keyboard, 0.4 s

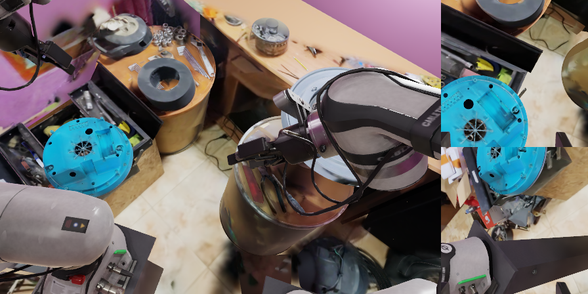R 87 546 245, -72 69 -2, 68 71 21, 84. L -344 498 453, 19 95 23, 93 -10 -34, 83. Camera 1110, 7 89 46, 100 -8 0

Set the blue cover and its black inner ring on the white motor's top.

R> a40 f25 w2 k1 q2 j7 L> a17 f11 w3 k2 e1 x1
